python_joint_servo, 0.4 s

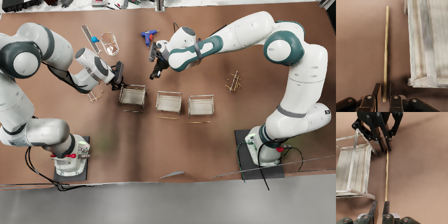R joints 13 39 43 -112 12 159 -44, 366 72 115, -17 53 -83, 95 -14 -28, 11. L joints -1 20 -32 -146 -60 166 127, 362 253 16, -7 -41 -91, -99 16 0, 16. Camera -224 12 1145, 34 -2 -94, -5 -100 0
right.servo_j([0.229, 0.687, 0.744, -1.953, 0.206, 2.782, -0.769])
right.gripper.move(0.011)
left.servo_j([-0.014, 0.344, -0.565, -2.554, -1.049, 2.889, 2.217])
left.gripper.move(0.016)

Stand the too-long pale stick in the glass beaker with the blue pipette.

right.servo_j([0.087, 0.622, 0.772, -2.028, 0.171, 2.639, -0.962])
left.servo_j([-0.029, 0.360, -0.565, -2.541, -1.037, 2.896, 2.206])
left.gripper.move(0.000)
